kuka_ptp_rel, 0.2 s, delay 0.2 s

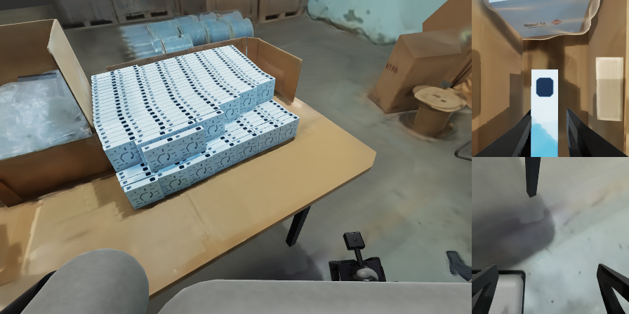R joints 47 25 7 -127 2 42 -2, 324 -271 -140, 55 -10 -83, 5 -99 15, 89. L joints 39 65 62 -88 64 65 -3, 251 701 75, 30 37 -88, 64 -76 -10, 28. Torso joints 611. Base. Camera 68 60 588, 70 1 -72, 1 -100 0

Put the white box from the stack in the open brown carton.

R: GRIP(89.5)
L: PTP_REL {A1 0.41, A2 0.56, A3 4.52, A4 -1.66, A5 0.87, A6 4.69, A7 0.00}
L: GRIP(28.3)
